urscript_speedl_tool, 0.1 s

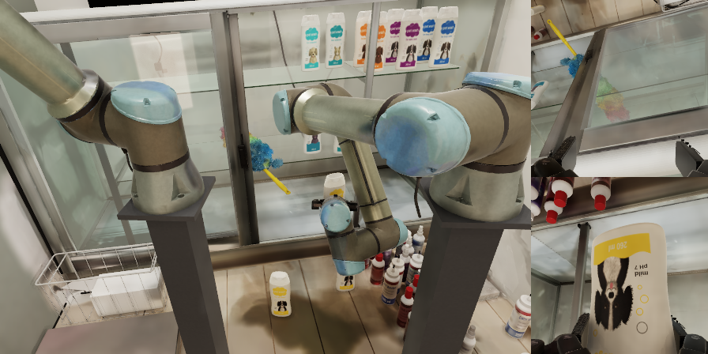R 194 626 928, 16 45 88, -98 0 17, 67. L -245 -48 978, 5 89 45, -99 -1 13, 88. Camera 1048, -3 48 87, 100 6 0

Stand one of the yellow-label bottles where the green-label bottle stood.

speedl(in_tool([-0.229, -0.003, -0.005, 0.02, 0.00, 0.02]), a=5) # right
rq_move(92) # right
speedl(in_tool([0.000, 0.000, 0.000, 0.00, 0.00, 0.00]), a=5) # left
rq_move(0) # left
